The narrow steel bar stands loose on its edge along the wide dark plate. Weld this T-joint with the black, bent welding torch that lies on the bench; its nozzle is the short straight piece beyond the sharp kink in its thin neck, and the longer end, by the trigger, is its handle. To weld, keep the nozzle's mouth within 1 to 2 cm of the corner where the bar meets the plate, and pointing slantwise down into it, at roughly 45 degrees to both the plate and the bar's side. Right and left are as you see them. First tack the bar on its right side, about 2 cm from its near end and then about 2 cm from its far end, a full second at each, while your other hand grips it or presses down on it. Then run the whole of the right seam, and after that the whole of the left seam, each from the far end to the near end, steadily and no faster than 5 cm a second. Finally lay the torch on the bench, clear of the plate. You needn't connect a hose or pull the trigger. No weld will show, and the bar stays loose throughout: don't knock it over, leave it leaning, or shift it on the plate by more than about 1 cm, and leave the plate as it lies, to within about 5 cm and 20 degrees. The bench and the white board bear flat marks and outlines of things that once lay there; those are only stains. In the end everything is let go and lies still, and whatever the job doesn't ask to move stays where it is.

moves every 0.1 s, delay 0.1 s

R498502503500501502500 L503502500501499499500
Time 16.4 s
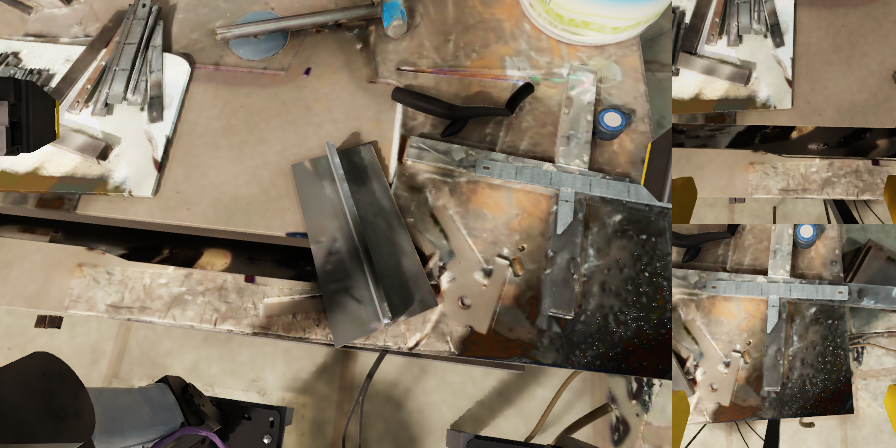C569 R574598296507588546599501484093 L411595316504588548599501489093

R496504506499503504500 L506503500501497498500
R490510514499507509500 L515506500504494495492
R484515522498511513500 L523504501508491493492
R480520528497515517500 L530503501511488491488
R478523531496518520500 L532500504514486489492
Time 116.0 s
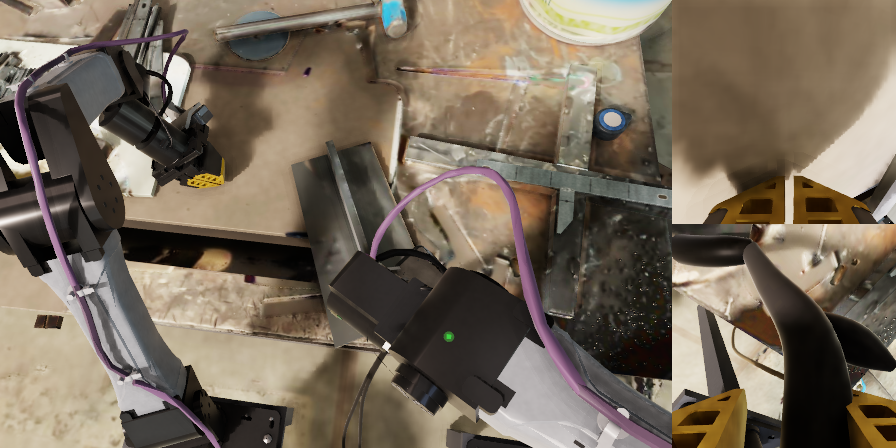C569 R528637269532592524572460557036 L441673335551585486586451516000

R521506477494496494490 L504520502496501499500
R520505479495497494490 L505523502496501499500
R519505480495497494490 L506526502495501499500
R518506481495497494490 L506529502495502499500
R519506482495498494490 L507531501495502499500
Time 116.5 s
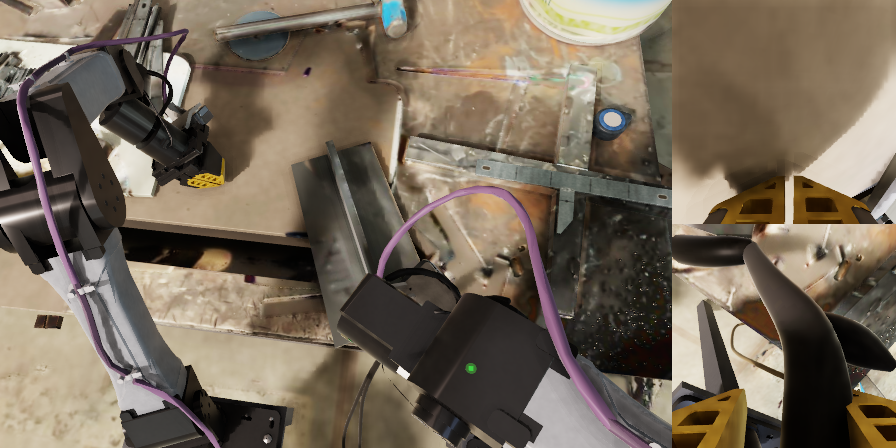C569 R529638266530592526570460559036 L441673335552584485585451517000

R500500500500500500490 L500500500500500500500
R500500500
hold
R503501497
R506501495498500497490
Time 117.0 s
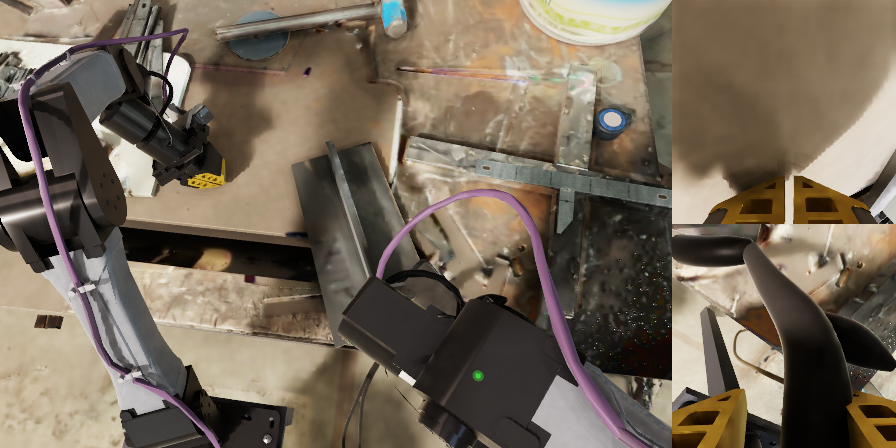C569 R528638267528592528571461558036 L442673335552584484585450518000

R506501495498500497490
R507500495498500497490
R511498494499501499490
R515496494500501500490
R526491491505502505490
R535488489508504509490
R538487491510502509490
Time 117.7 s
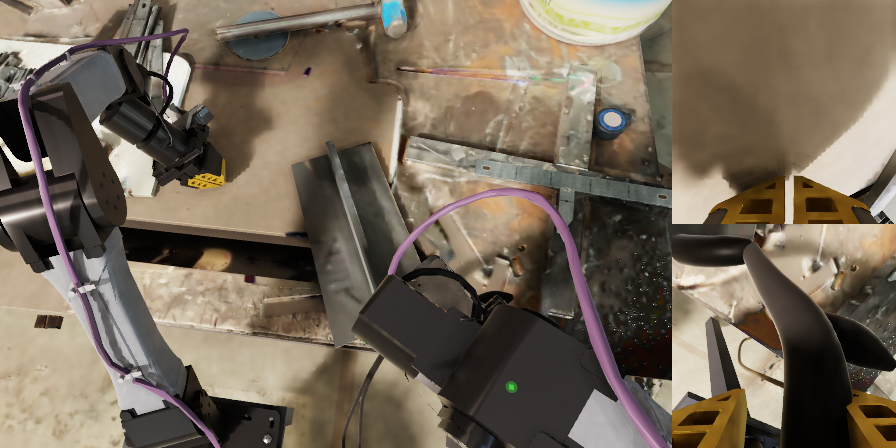C569 R530635267522592533576463553036 L442673335552584484585450518000

R535488494510500506490
R520487507506494498490
R507485518503489493490
R499484524502487491490
R490477532504485492490
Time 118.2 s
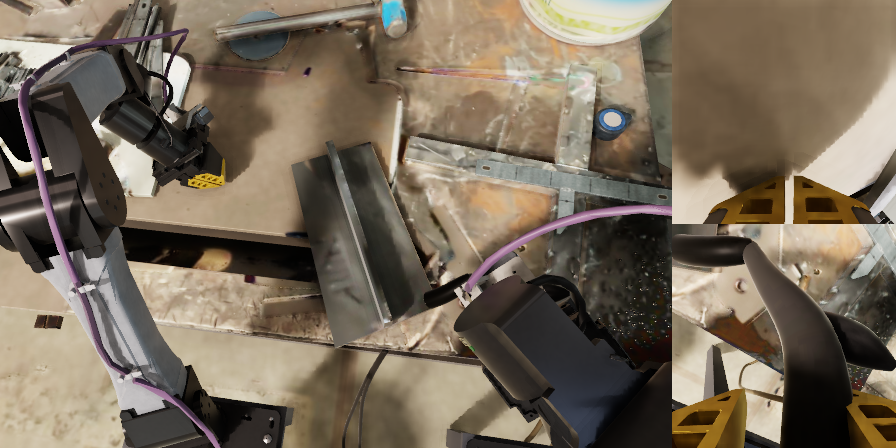C569 R540627268515589543580464548036 L442673335552584484585450518000

R486474537507483493490
R484470540508482493490
R487477533507486494490
R486478534507485493490
R484479536507483491490
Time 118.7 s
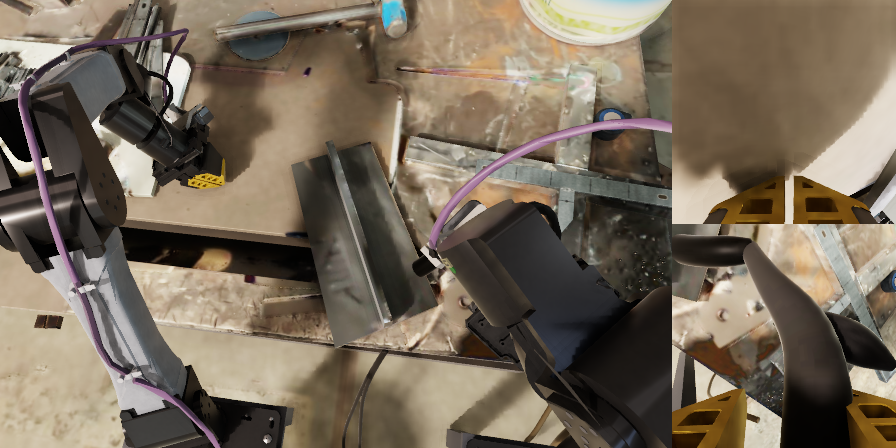C569 R535619279515587548568456559036 L442673335552584484585450518000

R483478538507483491490
R478478542507481491490
R476480543507479490490
R479484536507482491490
R477485537507481490490
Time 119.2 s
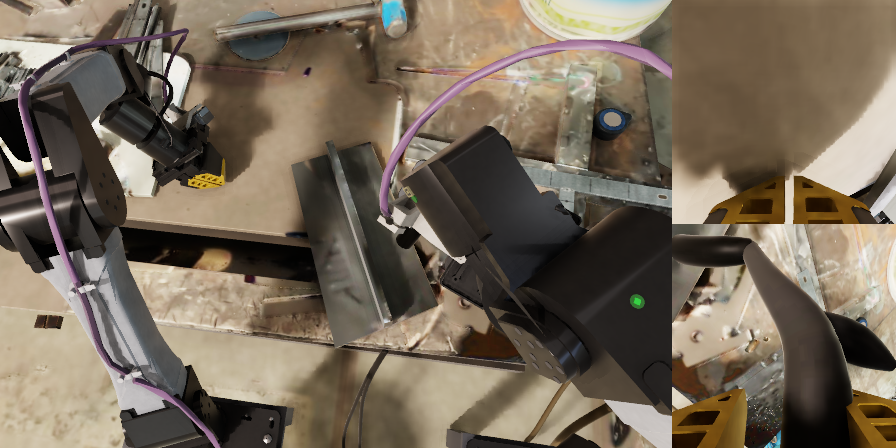C569 R529614292515584552549448570036 L442673335552584484585450518000

R475483538507480489490
R477484534507483491490
R474483535508482491490
R471483535509480490490
R474484530508483492490
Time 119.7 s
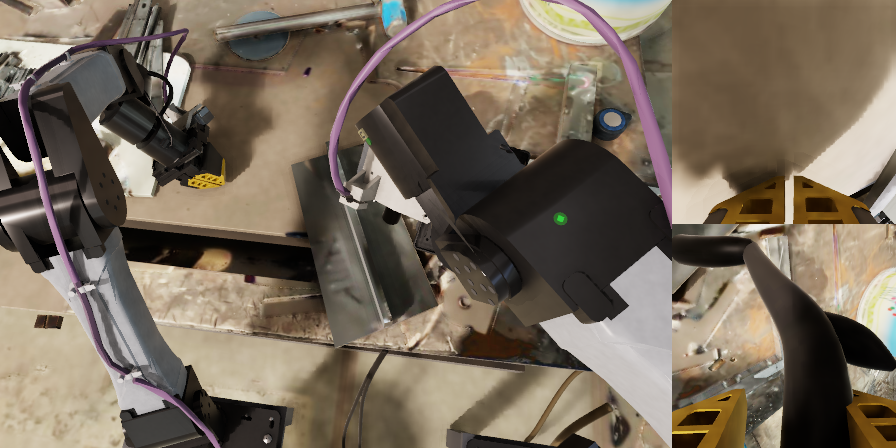C569 R522612303515582556527442577036 L442673335552584484585450518000

R470484532509481491490
R468483534509479490490
R472484529509483492490
R468483531510481492490
R465482531510479490490
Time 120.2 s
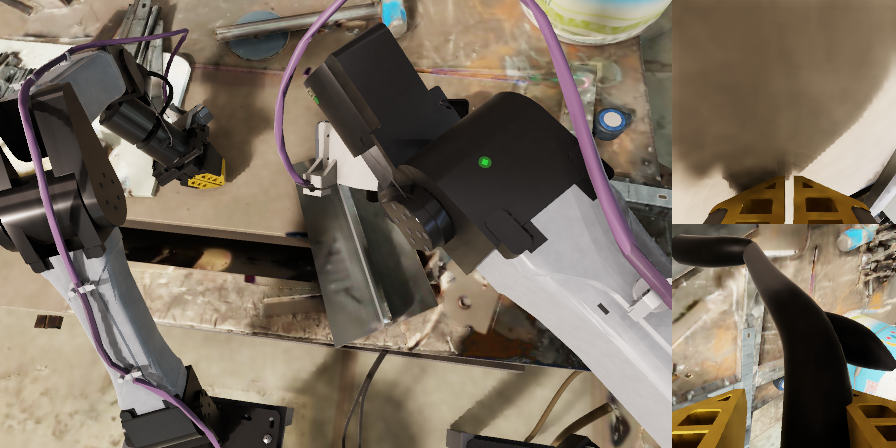C569 R513610312513578561503438579036 L442673335552584484585450518000

R471482526510483492490
R466483528511482492490
R464483529511481490490
R458481533512478487490
R453481534513476487490
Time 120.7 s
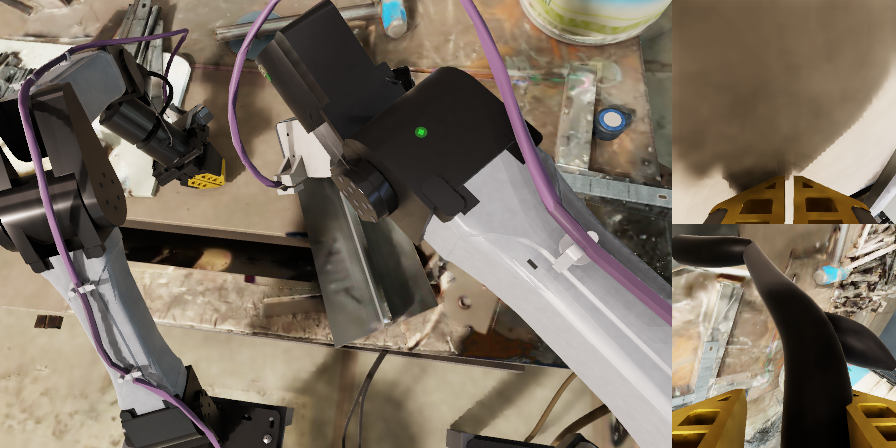C569 R503608321510574566477437574036 L442673335552584484585450518000

R453482532513476486490
R453481531513476486490
R454485533513478486490
R455489535513480487490
R462490531512484490490
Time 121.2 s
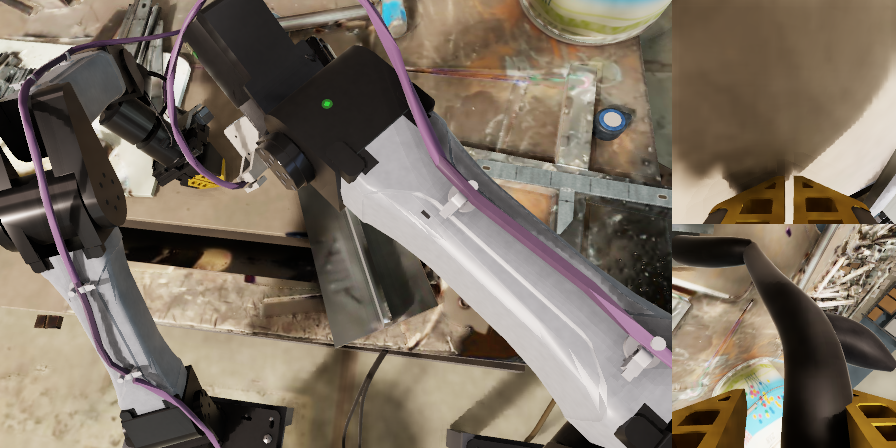C569 R488609331505569572446441560036 L442673335552584484585450518000

R464494532511486491490
R465495533511487491490
R462496536511488492490
R469493528511490495490
R471496527510491496490
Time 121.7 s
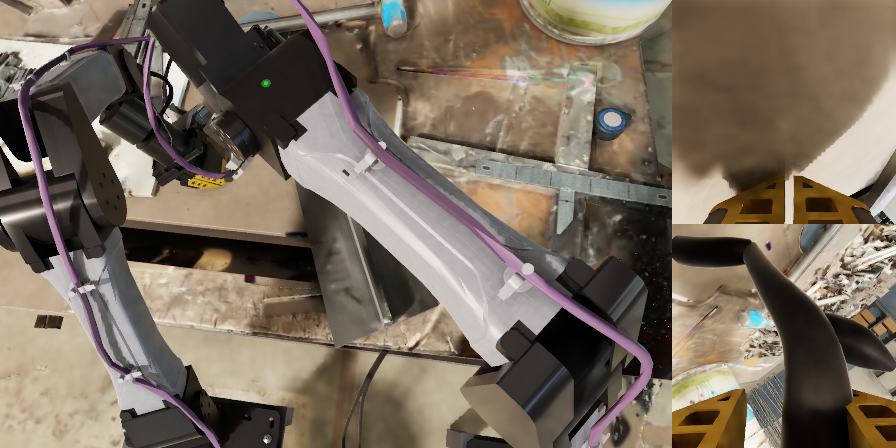C569 R477614342504566575428449548036 L442673335552584484585450518000

R474497526509491496490
R472496529510491497490
R477495525509493499490
R484496521507494500490
R487493519507495502490
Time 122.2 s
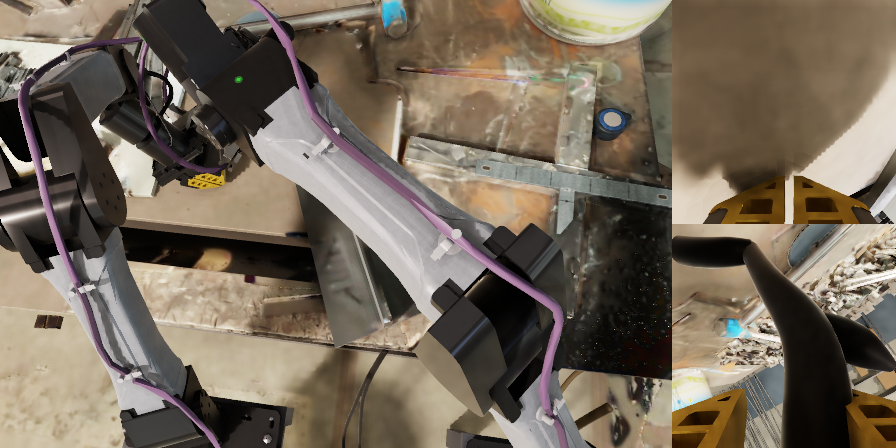C569 R470621349503565576420456541036 L442673335552584484585450518000

R488491518507496504490
R489491519507496505490
R489492518506496506490
R488491517506496506490
R487491515505496507490
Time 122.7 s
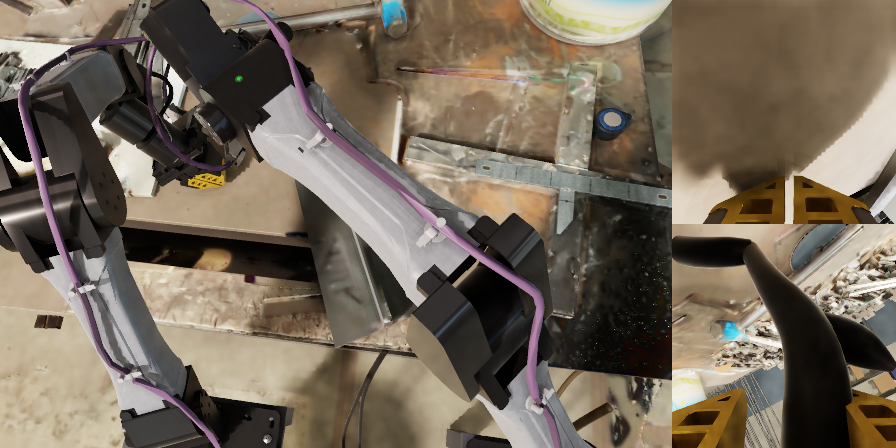C569 R470625352504565576418458540036 L442673335552584484585450518000

R487491514505496507490
R487492514505496508490
R487490513505496507490
R488489512505496507490
R487488510505496507490
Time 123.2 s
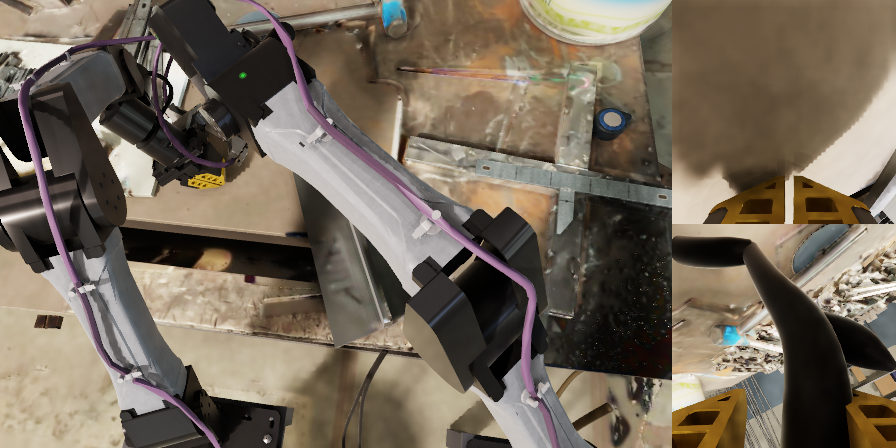C569 R470627354503566575419458540036 L442673335552584484585450518000

R487486509505496507490
R487486509506496507490
R487486509506496506490
R488486509506496506490
R488486509505496506490
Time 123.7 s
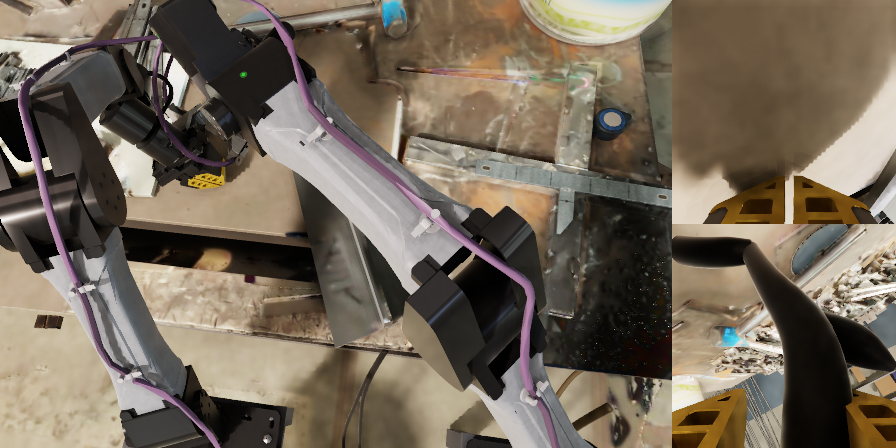C569 R470627354503566575419458540036 L442673335552584484585450518000

R488486509505496506490
R488486509505496506490
R489487508505496506490
R489488508505496506490
R489488508505496506490
R489488508505496506490
R489488508505496506490
R489488508505497506490
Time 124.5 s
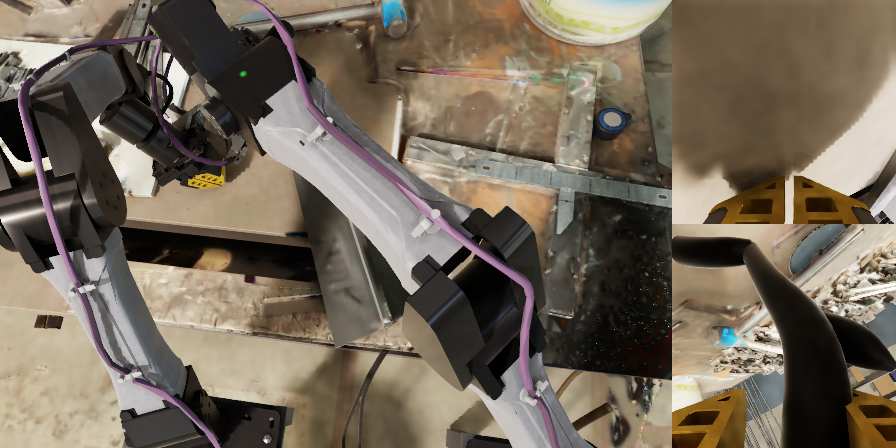C569 R470626354502566576419457539036 L442673335552584484585450518000

R490488507505497505490
R492490506504498504490
R493490505504498504490
R493491505504498504490
R494491505504499504490
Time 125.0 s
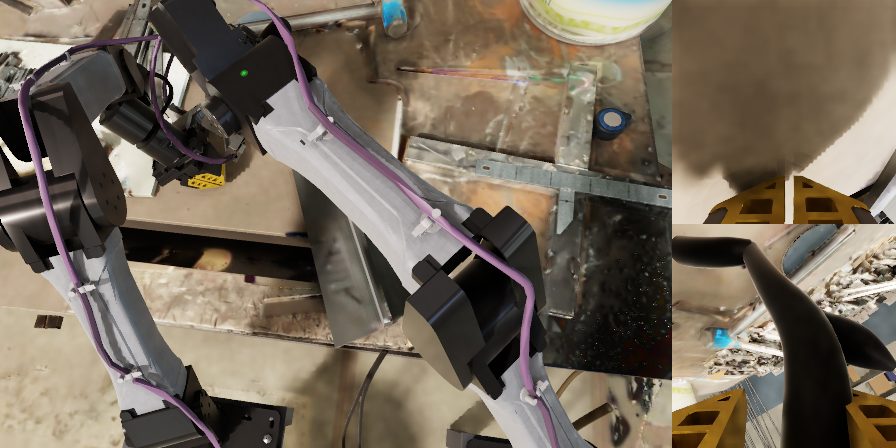C569 R469626355500565576419456537036 L442673335552584484585450518000

R494491505504499504490
R495491504503499504490
R495492504503499504490
R497490504503501505490
R499489503503502507490
R506485500502507511490
R512481497501511516490
R519479495499516519490
